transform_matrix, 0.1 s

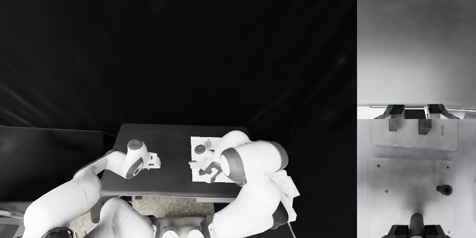R 349 -179 51, 0 -26 -97, -5 -96 26, 15. L 290 230 201, -1 0 -100, 0 -100 0, 21. Camera -77 38 1089, 66 -2 -75, -2 -100 1
right matrix: 0.999 -0.049 -0.002 0.349 -0.048 -0.964 -0.260 -0.179 0.011 0.260 -0.966 0.051; gripper: 0.015
left matrix: 1.000 0.003 -0.005 0.290 0.003 -1.000 0.000 0.230 -0.005 0.000 -1.000 0.201; gripper: 0.021

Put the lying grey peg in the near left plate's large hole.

right matrix: 0.999 -0.042 -0.002 0.348 -0.042 -0.998 -0.054 -0.178 0.001 0.054 -0.999 0.041; gripper: 0.000
left matrix: 1.000 0.004 -0.005 0.290 0.004 -1.000 0.000 0.230 -0.005 0.000 -1.000 0.201; gripper: 0.022
